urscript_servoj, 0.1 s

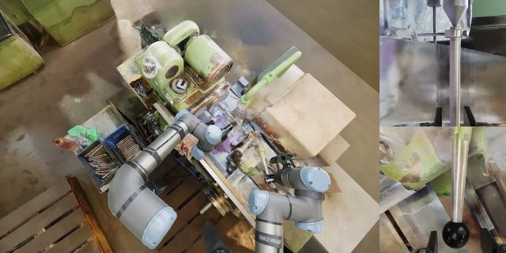R joints -61 -92 -93 -85 90 -23, 506 -170 470, -1 0 -100, 78 -62 0, 46. L joints -89 -103 -103 -179 -78 95, 643 119 385, 88 -19 -43, 42 -9 90, 25. Camera 276 148 1338, 20 17 -97, 62 -78 0
servoj([-1.0585, -1.6063, -1.6298, -1.4806, 1.5717, -0.3973]) # right
rq_move(121) # right
servoj([-1.5594, -1.8050, -1.8057, -3.1248, -1.3674, 1.6597]) # left
rq_move(183) # left

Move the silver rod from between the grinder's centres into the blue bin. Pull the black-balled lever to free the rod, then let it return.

servoj([-1.0551, -1.6106, -1.6496, -1.4573, 1.5716, -0.3939]) # right
rq_move(122) # right
servoj([-1.5626, -1.8223, -1.8004, -3.0925, -1.3697, 1.6567]) # left
rq_move(200) # left
